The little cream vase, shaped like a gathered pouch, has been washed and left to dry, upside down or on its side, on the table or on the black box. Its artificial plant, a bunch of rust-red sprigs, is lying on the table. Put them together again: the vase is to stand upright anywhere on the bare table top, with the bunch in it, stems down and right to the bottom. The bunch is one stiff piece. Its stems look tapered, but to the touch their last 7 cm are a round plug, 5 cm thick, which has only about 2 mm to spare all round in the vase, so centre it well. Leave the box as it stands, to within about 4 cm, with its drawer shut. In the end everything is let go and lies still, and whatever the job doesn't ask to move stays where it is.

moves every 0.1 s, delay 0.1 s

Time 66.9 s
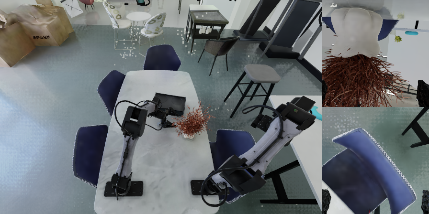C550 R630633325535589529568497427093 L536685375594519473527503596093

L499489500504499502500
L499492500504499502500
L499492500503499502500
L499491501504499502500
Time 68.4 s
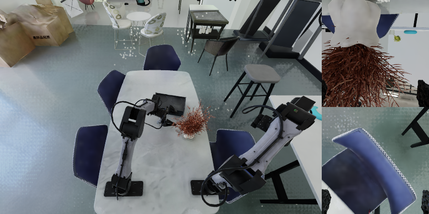C550 R630633325535589529568497427093 L536681375594522474526500597093

L500503500
L500502500
L500502500
hold
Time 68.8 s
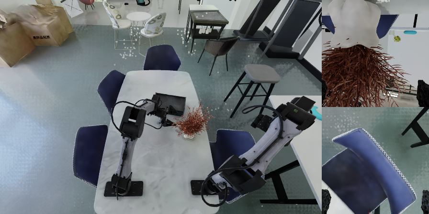C550 R630633325535589529568497427093 L536681375594522474526500597093

hold
hold
hold
hold
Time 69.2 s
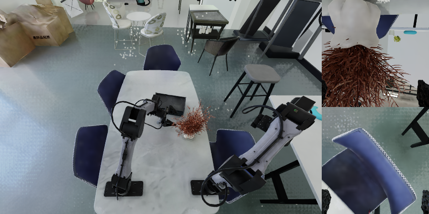C550 R630633325535589529568497427093 L536681375594522475526500597093

hold
hold
hold
hold
